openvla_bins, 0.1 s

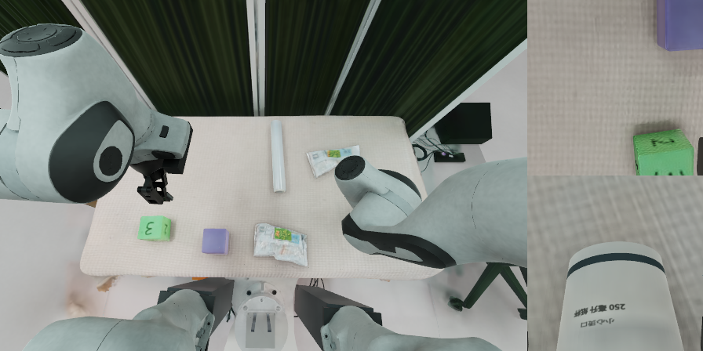R 369 141 714, 54 48 69, -32 87 -36, 85. L -210 8 501, 0 42 91, -6 91 -42, 85. Camera 766, 1 -38 -92

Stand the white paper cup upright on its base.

128 128 128 128 128 128 249 128 128 128 128 128 128 255
